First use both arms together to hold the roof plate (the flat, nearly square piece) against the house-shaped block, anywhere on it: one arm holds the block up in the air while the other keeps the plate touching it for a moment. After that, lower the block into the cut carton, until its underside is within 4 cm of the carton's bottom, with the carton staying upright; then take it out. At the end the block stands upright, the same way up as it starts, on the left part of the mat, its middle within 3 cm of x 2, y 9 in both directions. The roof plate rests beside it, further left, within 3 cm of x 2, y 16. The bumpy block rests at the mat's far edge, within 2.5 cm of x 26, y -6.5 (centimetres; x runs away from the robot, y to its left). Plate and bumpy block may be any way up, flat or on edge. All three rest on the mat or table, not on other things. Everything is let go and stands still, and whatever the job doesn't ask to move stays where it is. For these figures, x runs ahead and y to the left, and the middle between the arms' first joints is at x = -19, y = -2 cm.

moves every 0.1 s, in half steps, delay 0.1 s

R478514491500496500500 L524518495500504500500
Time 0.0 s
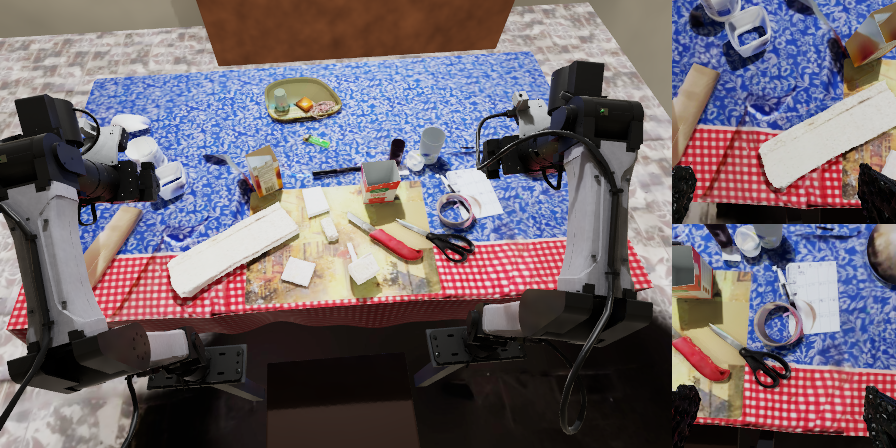C561 R578646364495590544599500511094 L401645350494587549599501511094

R457526483500492500500 L547536492497508500500
R457522483500492500500 L548534491498508501500
R452512484507494500500 L548528491504506502500
R451510485512498499500 L548528491507502502500
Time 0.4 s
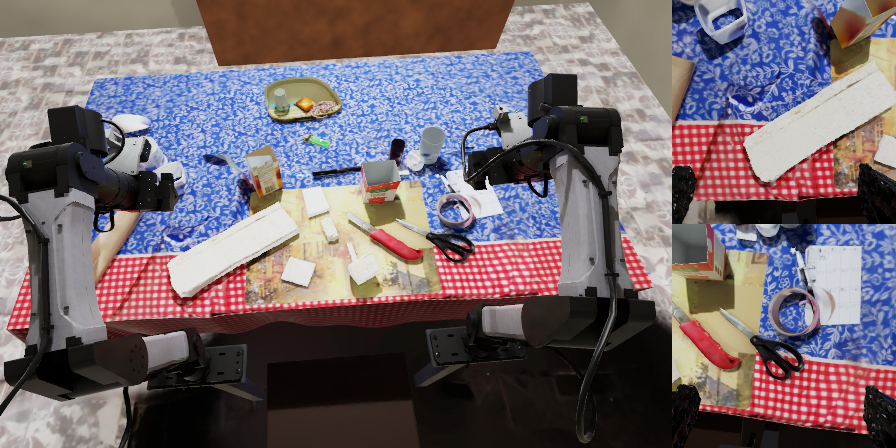C561 R570653361491592539598502518094 L410653348500589545600499503094

R441522480510496500500 L557538489505502504500
R440522481510498500500 L560540492505502504500
R443520486510502500500 L556540494507500502500
R442520487510502500500 L555540496507498502500
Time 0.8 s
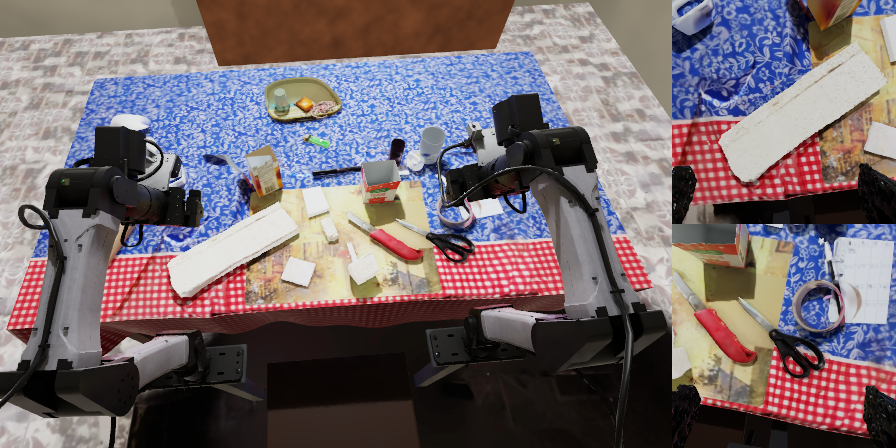C561 R558660356489592537597501526094 L422662344503590543600499495094

R443522488510502503500 L555540496507498502500
R445522487510502503500 L556538497508498501500
R445522487510504503500 L556540497508496501500
R440522488511502504500 L557540499507496500500
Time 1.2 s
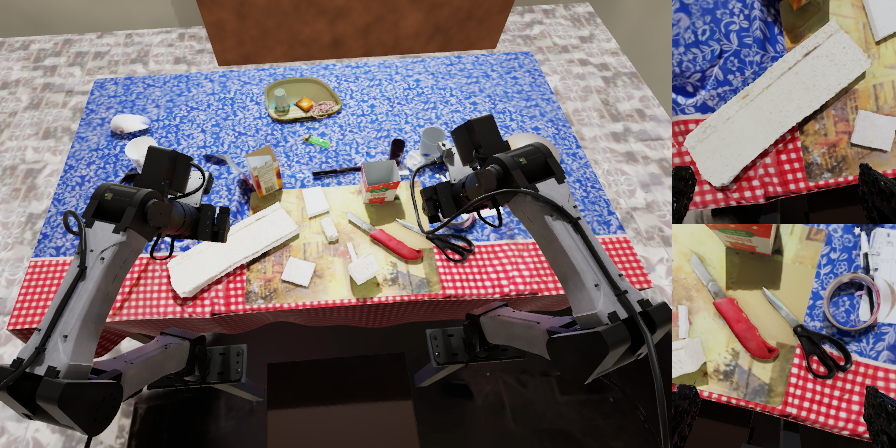C561 R549666352488593535595501530094 L432670342504591541599500490094

R440522488511504504500 L557538499507496500500
R440522488511504504500 L557538499507496500500
R439520489511504504500 L558542500507496500500
R438522492509504505500 L560546499507498500500
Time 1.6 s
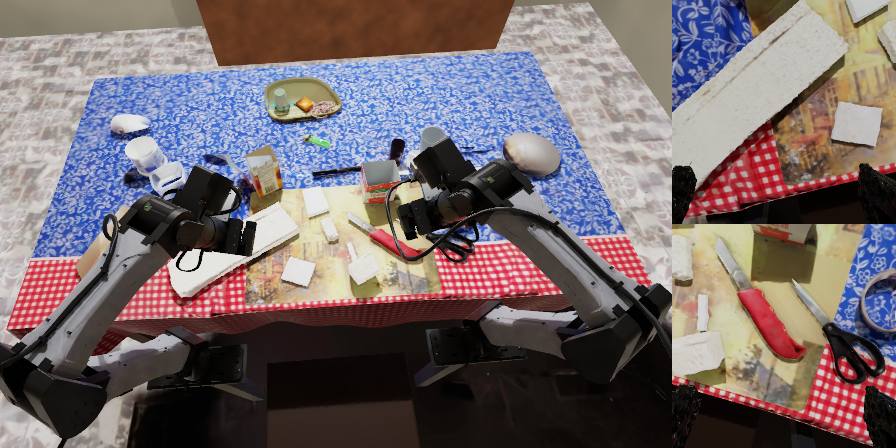C561 R538672347487593535594500535094 L443678340507591540599499485094

R438526492508504504500 L560548502506498501500
R437532493505502504500 L562548502506498501500
R433536491505502504500 L564548504506498501500
R433534491505502504500 L565548503504498499500
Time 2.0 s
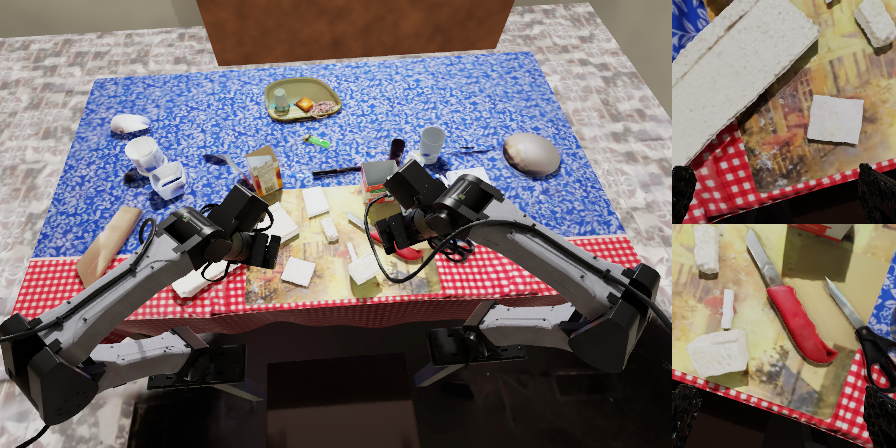C561 R528678343485593534592500539094 L454687337508592539598499480094

R433538491505500504500 L561554504504498499500
R434542493505500504500 L558558503504500499500
R444538496505500504500 L546552505507500500500
R453538501506500505500 L537548509507500500500
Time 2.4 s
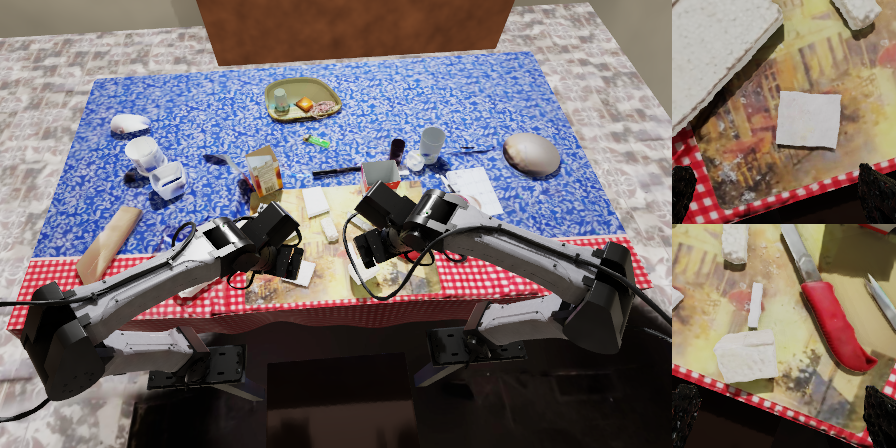C561 R518686339484593532590500543094 L464697335510593536597499476094

R462534506506500505500 L528544514507500500500
R470534508506500505500 L523542513507502500500
R473526508505500504500 L517536509
R476522505505498504500 L515528509506504501500
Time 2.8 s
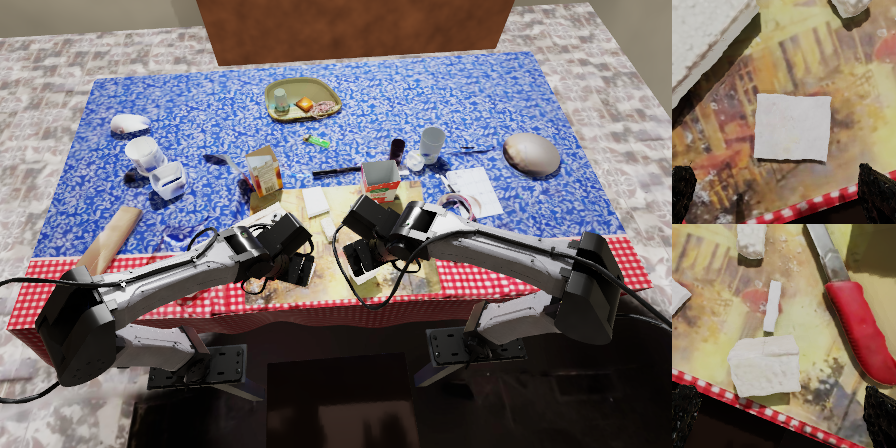C561 R514692339483593532589501545094 L468704336511593536597499474094

R479516506505498504500 L512522509
R484516505 L508520507504504502500
R485514504504498502500 L507522502
R487514503503496500500 L507522502502506503500
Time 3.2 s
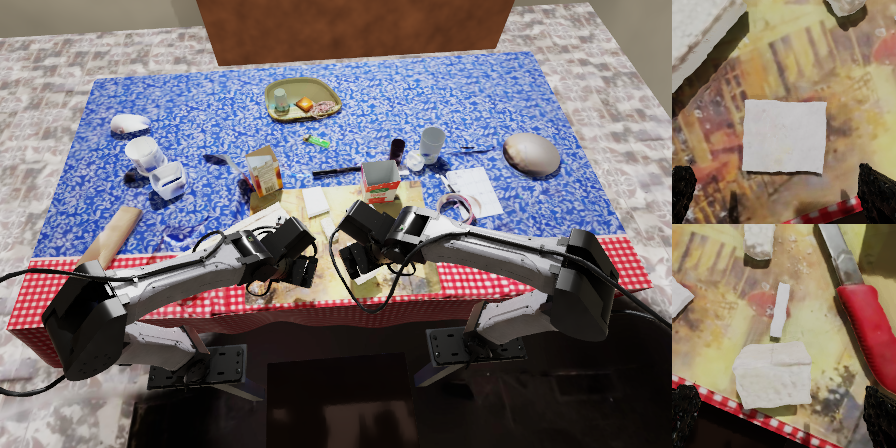C561 R512694339482593532589501546094 L469707337512592537596498474094

R487516503 L507522500501506504500
R488514501 L506520501501506504500
R490512500 L504514499500506503500
R493506500 L502510499500506503500
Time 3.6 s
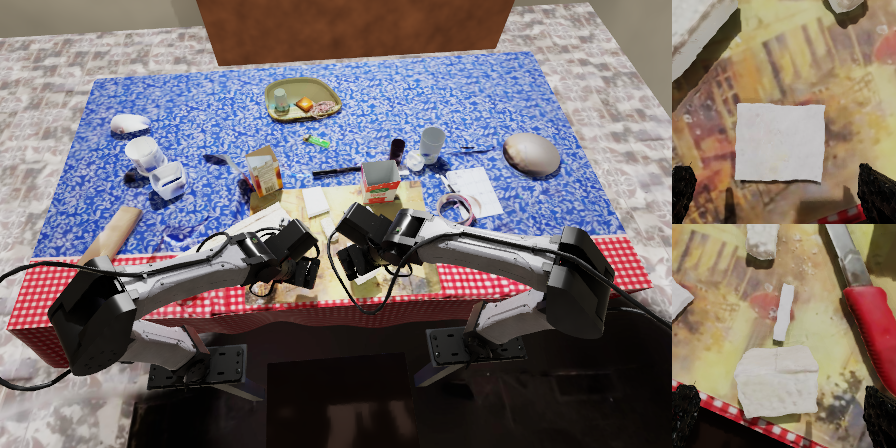C561 R511696339481593532588501547094 L470709337513592537596498472094

R494502502 L500508497
R496502501 L499508496
R496502501 L499508496
R496502501 L498510494
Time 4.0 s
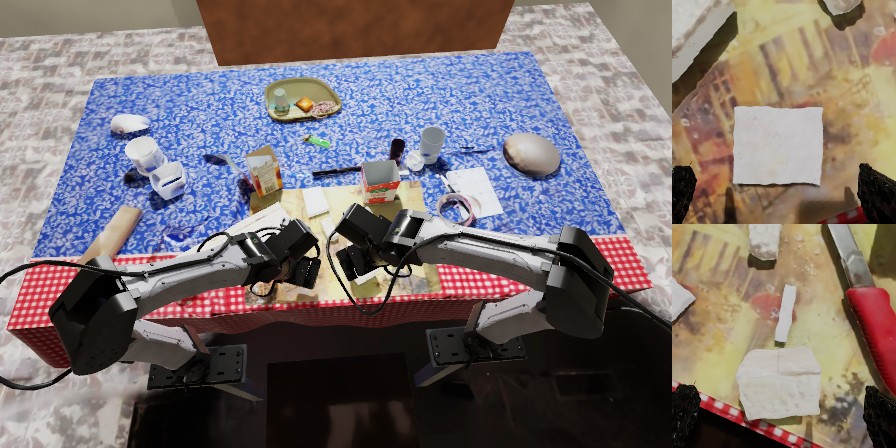C561 R511696339481593533588502547094 L471709337513592537596498472094

R496502501 L498510494
R496502501 L498510494
R496502501 L498508494
L499508496
L499508496
L499506496
L499506496
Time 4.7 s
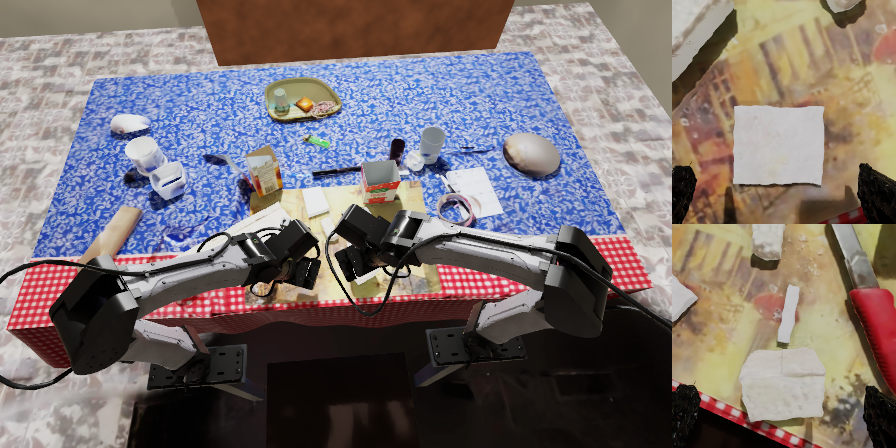C561 R510697339481593533588502547094 L471709337513592537596498471094

L499506496
L499506496
L499506496
L499506496
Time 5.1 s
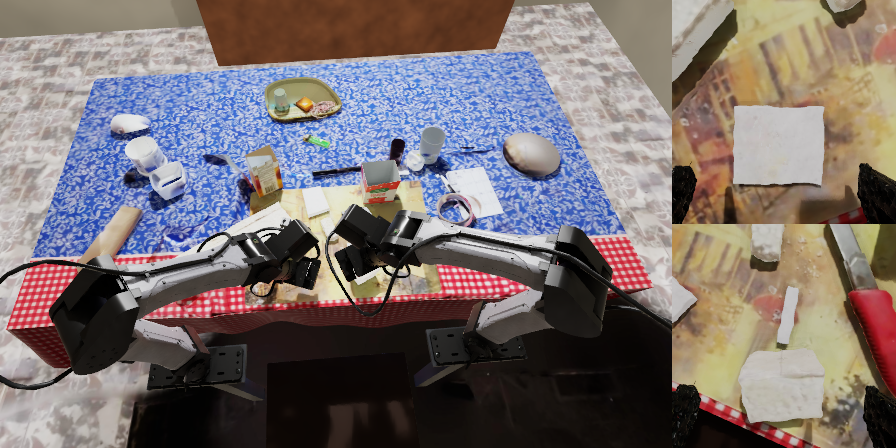C561 R510697339481592533588501547094 L471709337513592537596498471094

L499504496
L500502497
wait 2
R502512499500494500500 L500514497
R502524499500492500500 L500528497
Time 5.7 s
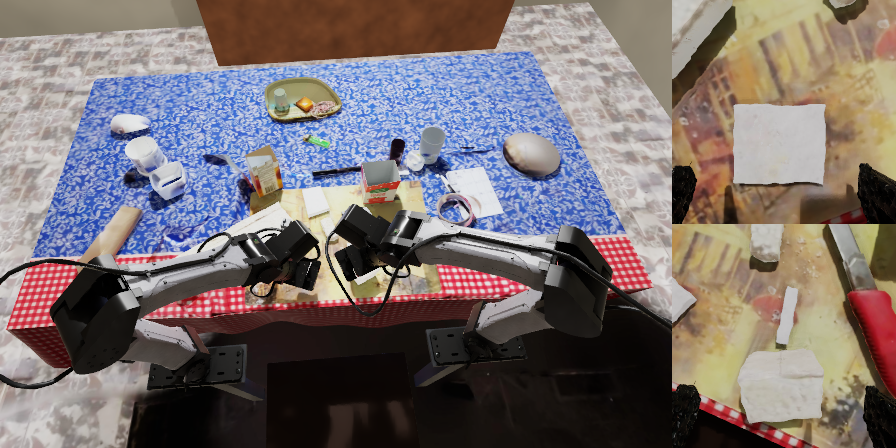C561 R510697339481592533588501548094 L470710337513592537596499470094

R502532499500490500500 L502538499
R499528498501490502500 L506534501
R493522500501492504500 L509524505
R493512500499494506500 L509510505505498496500
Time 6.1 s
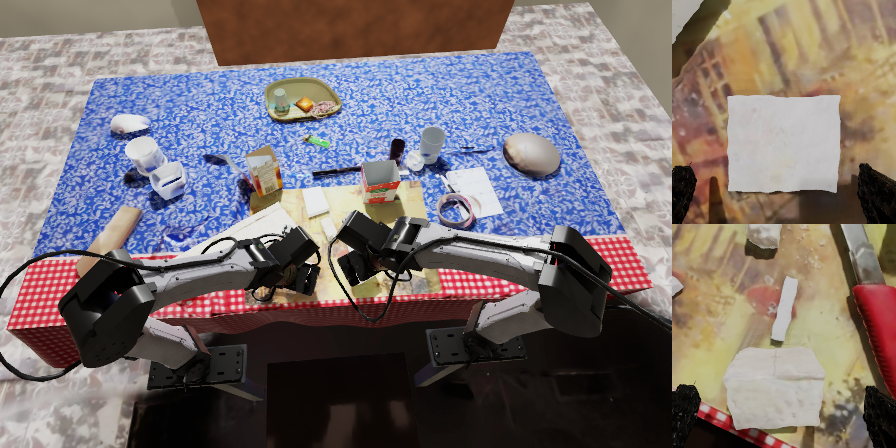C561 R512702338481593533585499552094 L470717336511593535595500470094

R491510502499494506500 L508508507505498496500
R493512500498494504500 L506510505
R495516496497494502500 L504516505
R495516496495494504500 L502518503
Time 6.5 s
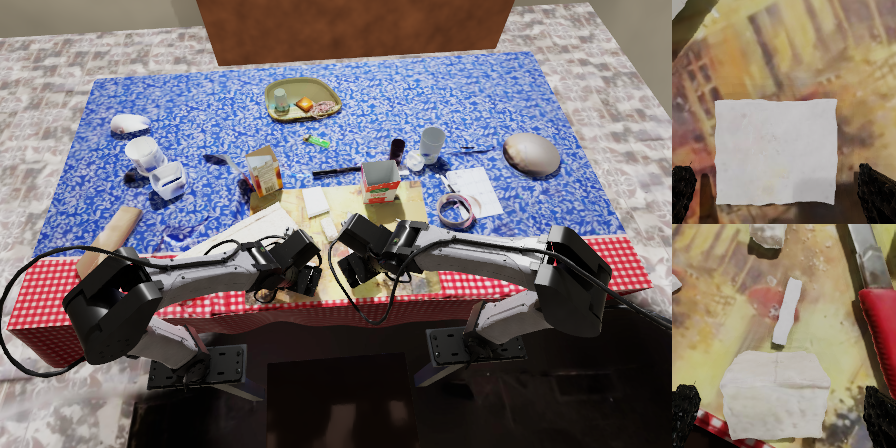C561 R511704339480592534584498554094 L471719336512593536595499470094

R495514496495496504500 L502512503
R495508496496496505500 L502506506
R495506496495498506500 L501502504
R495504496494498505500 L498502504
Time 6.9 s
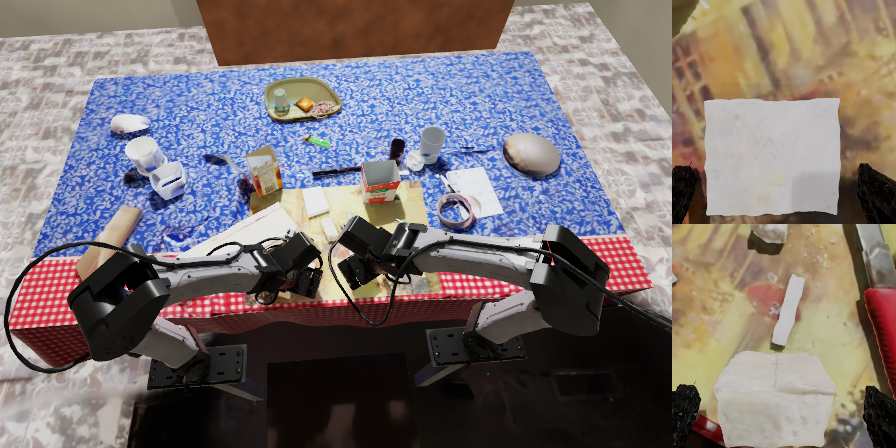C561 R511706339480592534583497556094 L471720336513592536595499469094

R495500496494500505500 L498502504
R495500496494500505500 L498502504
R495500496494500505500 L498502504
R495500496494500505500 L498502504
R495500496494500505500 L498502504
R495500496494500505500 L498502504
R496500498
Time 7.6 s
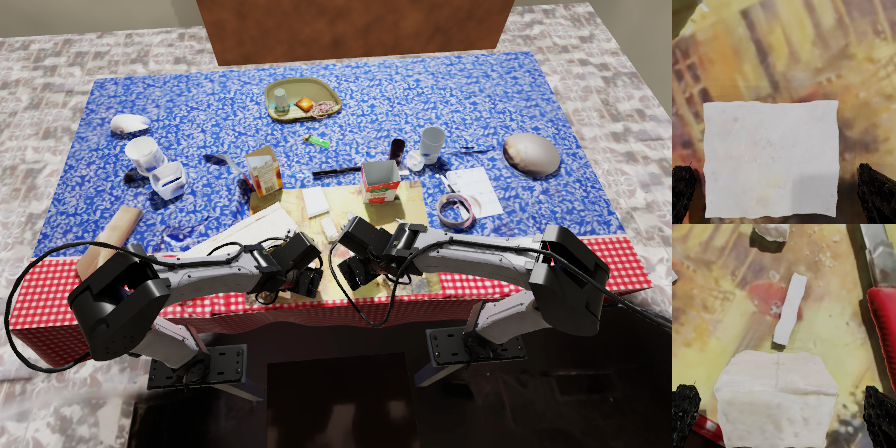C561 R511706338479592533583499556094 L471720336513592537595499469094

L496502501
L496502501
L496502501
L496502501
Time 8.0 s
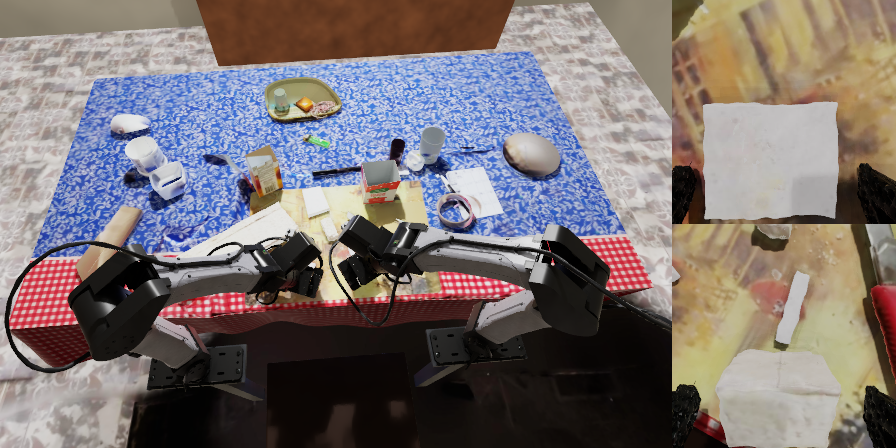C561 R511706338478592532583500556094 L471720336513592537595499469094

L496502501
L496502501
L496502501
L497502500
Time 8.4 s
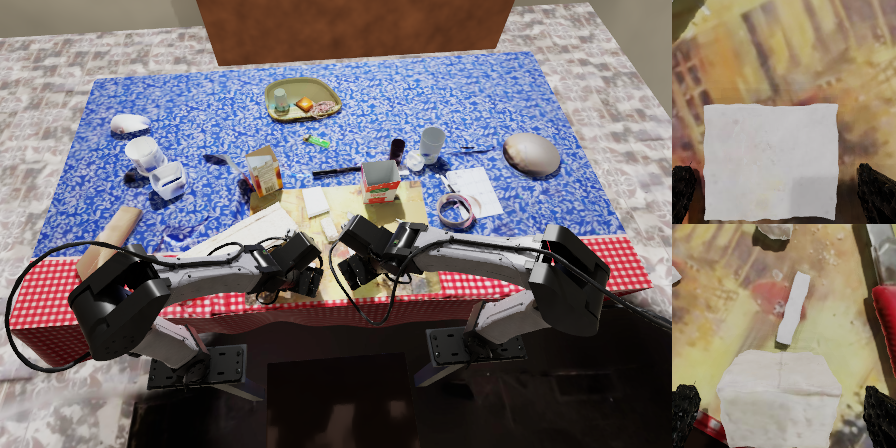C561 R511706338478592531583501556094 L471720337513592537595498470094

L496502498
R500498500503500500494 L496502498498500501494
R500498500503500500494 L496502498498500501494
R500498500500500500489 L498502497498500501489
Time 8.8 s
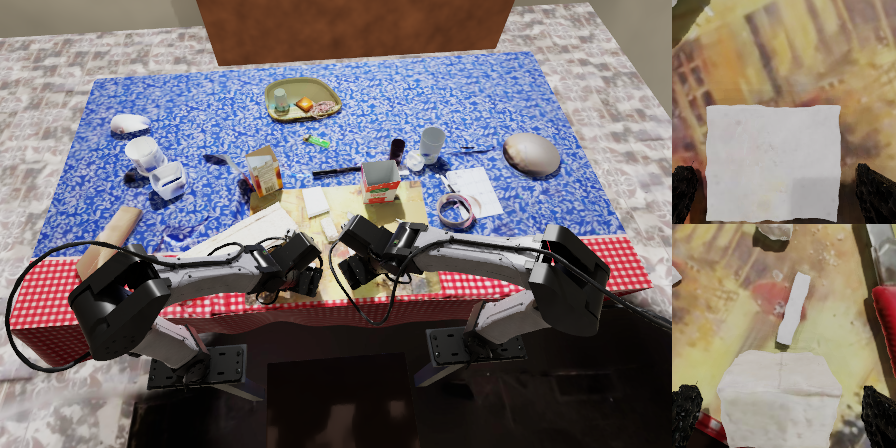C561 R511706338478592532583501556087 L471720337512592538596499471087

R499500498500500500489 L498502497498500501489
R499498498500500500489 L499502496498500501489
R499498498500500500489 L499502496497502500489
R499498498500500500489 L498502494496502501489
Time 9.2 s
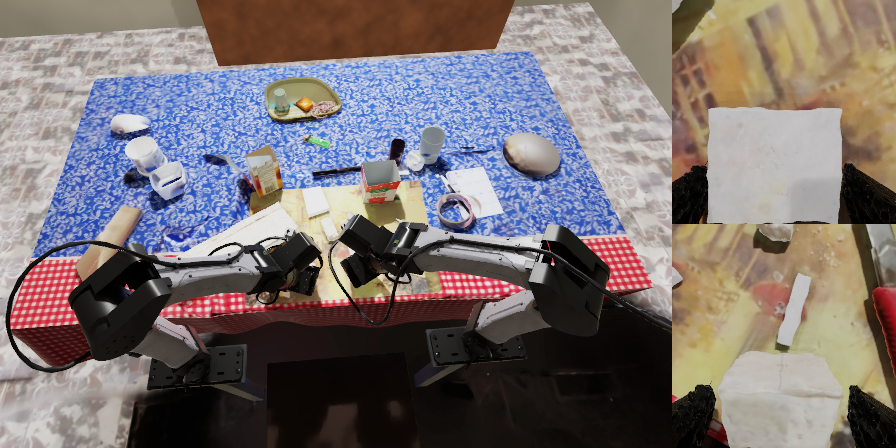C561 R511706338478592532583501556070 L471720337512591539596499471071

R500500497500500500489 L498502494496502501489
R499498498500500500489 L498502494496502501489
R500500497500500500489 L498502494496502501489
R499498498500500500489 L498502494496502501494
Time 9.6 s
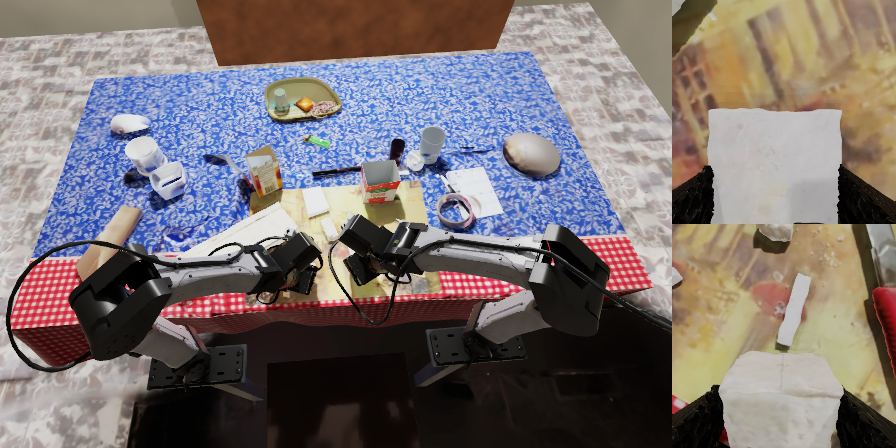C561 R511706338478592532583501556059 L471720337512591539596499471066

R499500498500500500489 L498502494496502501494
R499500498500500500489 L497502492496502501494
R499500498500500500494 L498502494496502501504
R499500498500500500494 L500502493
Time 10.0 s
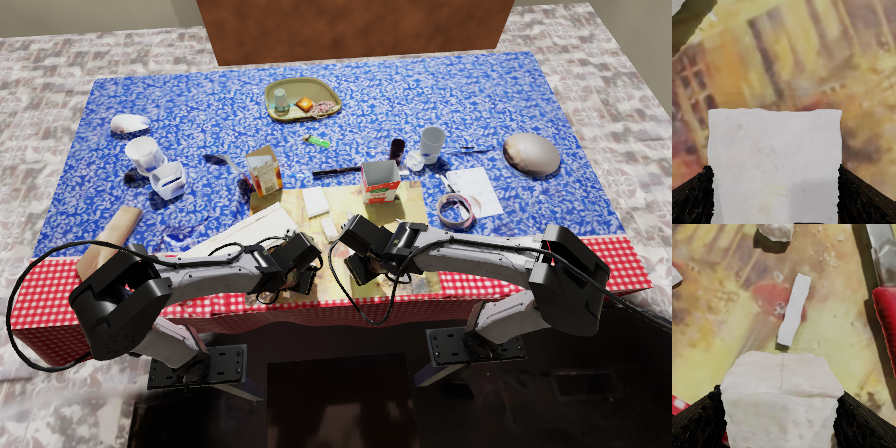C561 R511706338478592532583501556059 L471720337512591539596499471066

R500486497498500501494 L500490493506514495500
R499474498496500505504 L500480493516524488500
R499448498495498506500 L501460494525534480500
R502424499495498509500 L507438500530538477500
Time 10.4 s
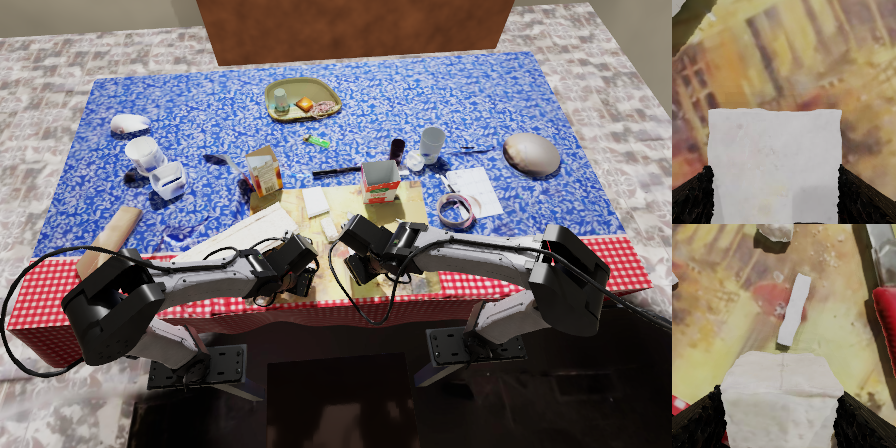C561 R510704339476592531583503556059 L469719335519588542593498462066

R503402508495498509500 L527414512535542473500
R511398511495498506500 L542398528540542470500
R516412528492496503500 L555400536541544468500
R522430539491494502500 L562408538541544468500
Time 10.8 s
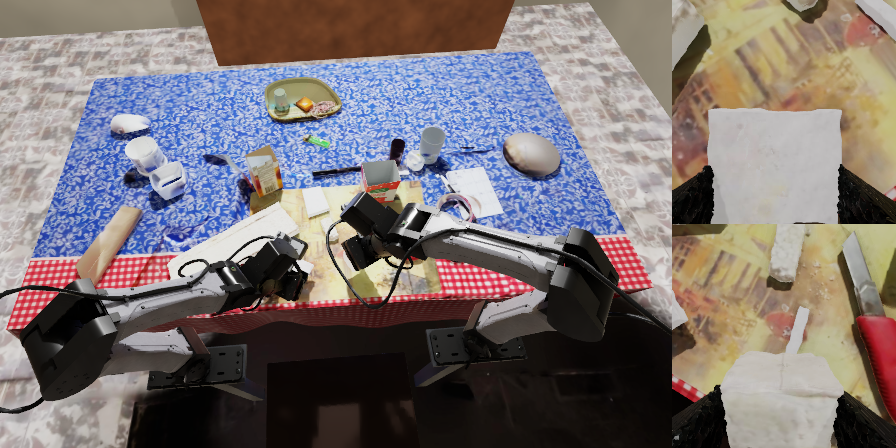C561 R508690344471590531583508555059 L472710337535580549585494448066

R522450551490494500500 L573418542541546468500
R515466559490492500500 L581418546543546467500
R510482558487490500500 L587416551546548465500
R508484557488488501500 L590418552546548465500
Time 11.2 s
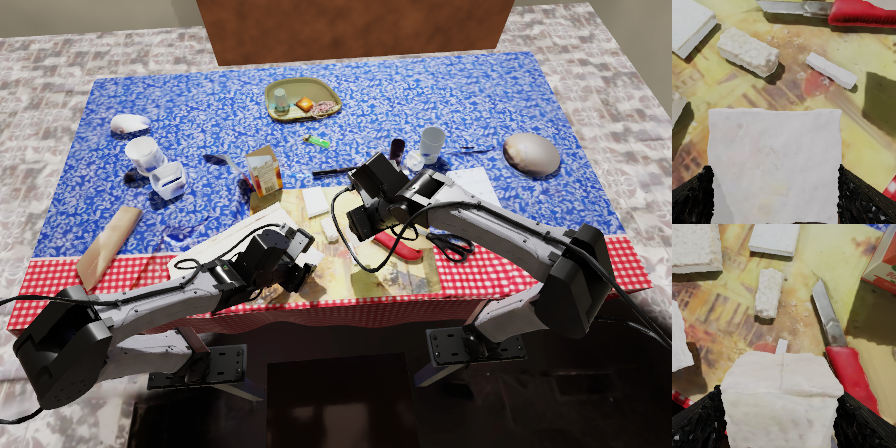C561 R511683358468590529584513553059 L481704343554566551572494431066

R505482542490488503500 L592418550544544466500
R501482527491488505500 L591418549541538468500
R499488508490490503500 L579416543538530471500
R499492496491490502500 L573412545533522474500
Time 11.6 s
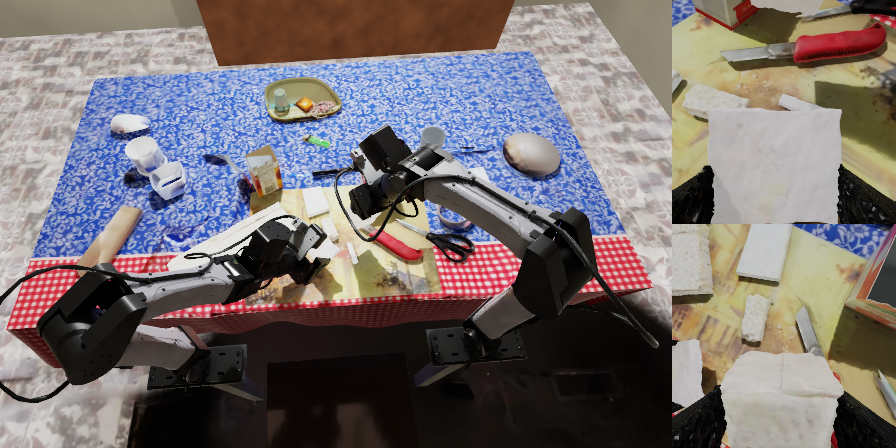C561 R511681365465590526582516555059 L490704347566558548561496421066

R501494489493492500500 L567410547529514475500
R502494486494494499500 L561418546524510479500
R503494488494496499500 L553430540521508481500
R503494490494498499500 L543436530518508484500
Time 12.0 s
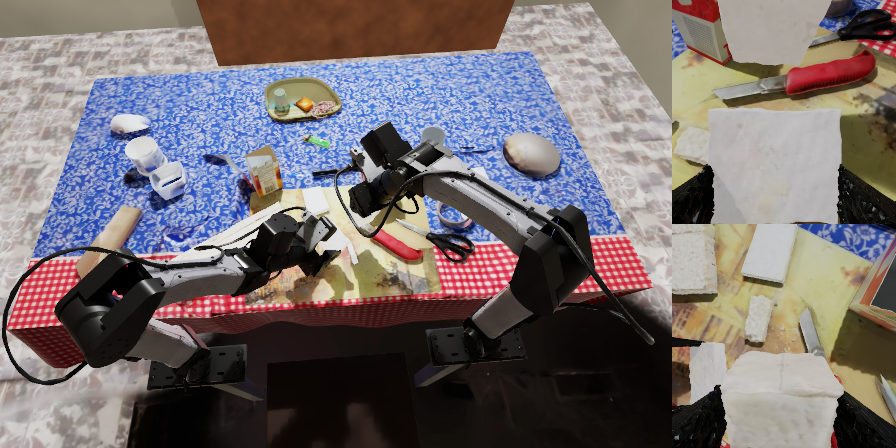C561 R510681365464590525581517556059 L494701352568554549560497420066

R503494490494498499500 L541438527518508484500
R503494490 L541436527518508484500
R503494490 L545436529518506484500
R504494492 L545436529516506485500
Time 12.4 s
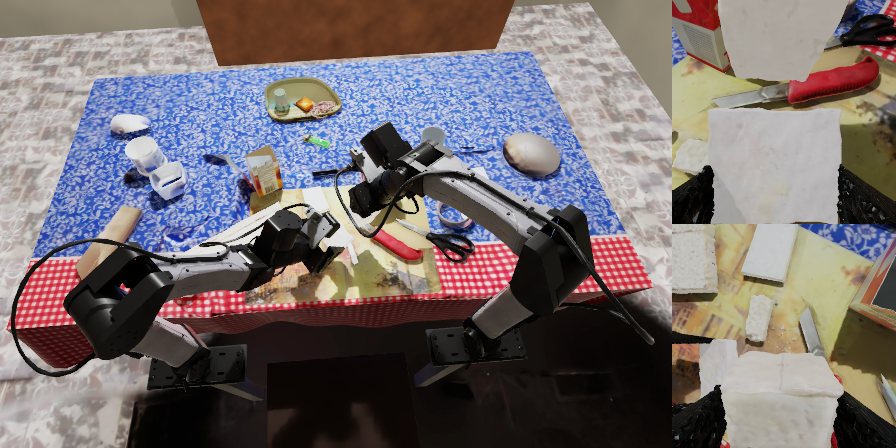C561 R510681365464590525581517556059 L496701353569554549560497420066

R503494490 L542436525516506485500
R503494490 L537438522516506485500
R504494492 L533442517515506486500
R504494492 L529444515515506486500
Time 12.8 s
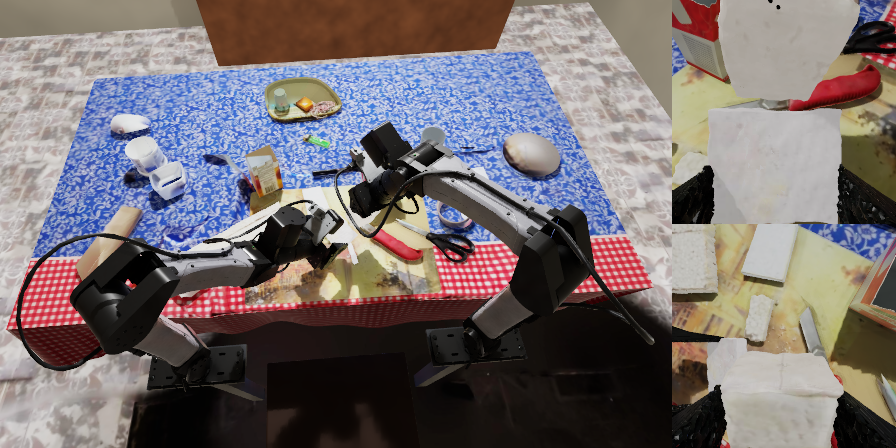C561 R510681365464590525581517556059 L497700355569553549559497420066

R503494490 L529442515515506486500
R504494492 L529442515516506485500
R504494492 L529442515516506485500
R504494492 L529442515516506485500
R504494492 L529444515515506486500
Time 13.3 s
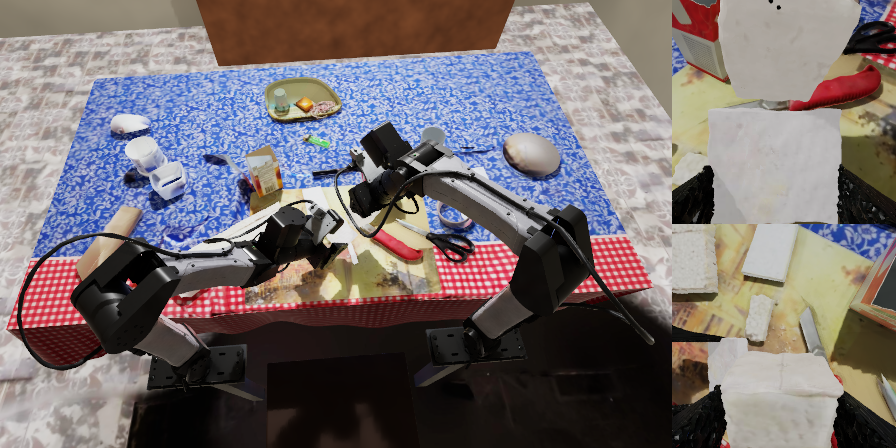C561 R510681365464590525581517556059 L498700355569553549559497420066

R504494492 L529444515515506486500
R502494493 L527450512514506489500
R502498493 L523456507513506490500
R500500493 L522458509511506491500
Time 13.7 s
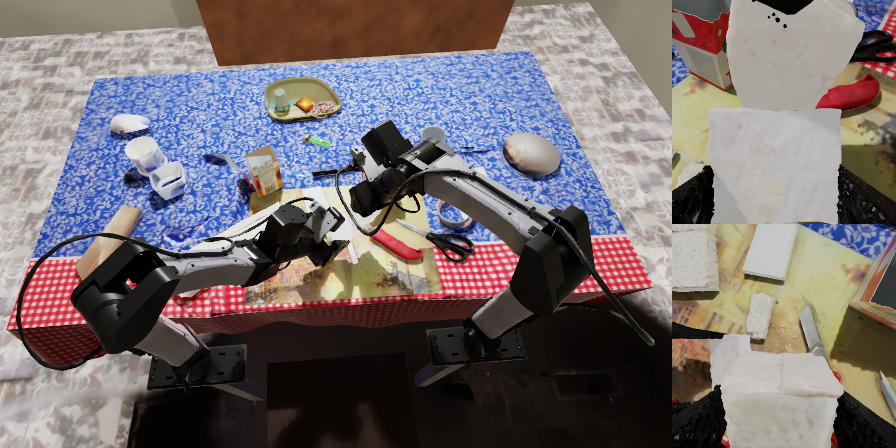C561 R511681364465590524581517556059 L499698356570551550559498419066

R499502496 L522460509511506491500
R499502496 L520458510511506491500
R499502496 L520458510511506491500
R499502496 L520460510510506490500
R499500496 L519460508510506490500
R499502496 L520460510510506490500
R498500497 L520460510510504490500
L520460510510504490500
L520460510510504490500
L520460510511504491500
L520460510511504491500
R498502497 L519462508510504490500
R498502497 L517462509511504491500
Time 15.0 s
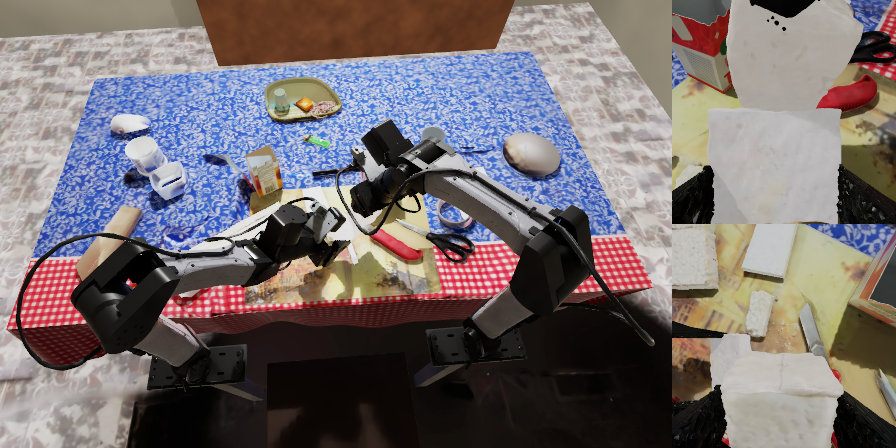C561 R511680364465591523581517556059 L499698356570551550559498419066

R498502497 L517462509511504491500
R498502497 L517462509510504490500
R498502497 L517462509510504490500
R498502497 L517462509510504490500
R498502497 L517462509510504490500
L517462509510504490500
L517464509510504493500
L515468509510504493500
R496502495 L512472506508502494500
